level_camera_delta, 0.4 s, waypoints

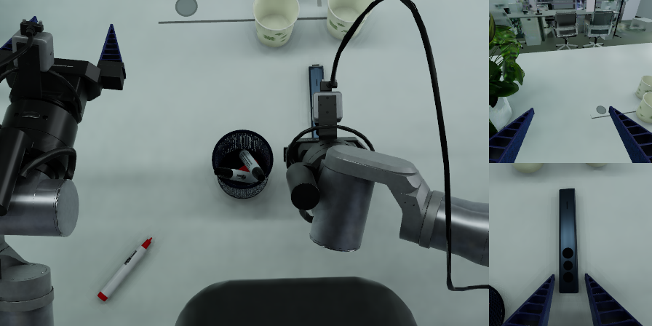R 124 1116 311, -1 84 54, 100 0 3, 43. L -233 895 414, 10 27 96, 99 0 -11, 103. Camera 1129, 0 97 24, 100 0 0

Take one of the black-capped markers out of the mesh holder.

R500492500500500500501
